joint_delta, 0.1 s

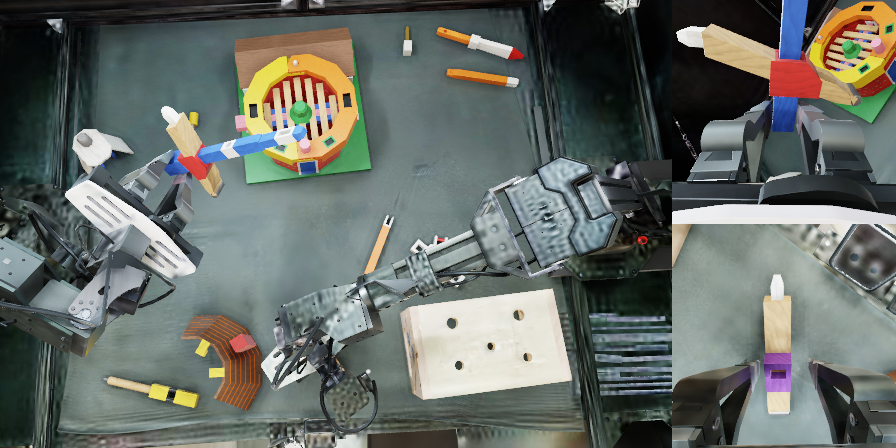R joints 17 38 -15 13 69 -109, -194 -5 21, -19 -11 -98, -54 84 1, 44. L joints -31 -7 19 58 99 120, 28 149 295, 86 -20 -48, -50 -54 -67, 18. Camera -191 -26 901, 23 -2 -97, -5 -100 0

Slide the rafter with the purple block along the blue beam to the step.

R500502506500499502501 L500500500500500500482
